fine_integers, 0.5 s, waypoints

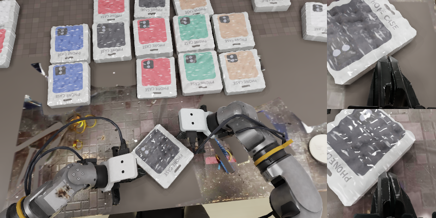R 285 -51 36, -9 66 -74, 99 11 -2, 0. L 188 43 40, 18 -73 -65, -97 -25 1, 0. Camera 101 -14 680, 37 2 -93, 4 -100 0
28539,-5136,3574,-16879,-18637,-6233,0,18765,4253,3966,19518,-15054,8822,0

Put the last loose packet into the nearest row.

28555,-4728,1617,-16691,-18837,-6242,0,18645,3727,1463,19648,-14962,8837,0
